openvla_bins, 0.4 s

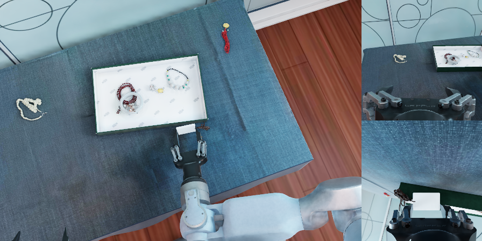R 17 31 1174, -10 -79 61, -97 21 10, 56. L -316 249 915, -8 -61 79, 100 -8 5, 104. Camera 1187, 0 -28 -96

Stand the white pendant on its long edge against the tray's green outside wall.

127 123 137 128 128 128 120 128 128 128 128 128 128 255
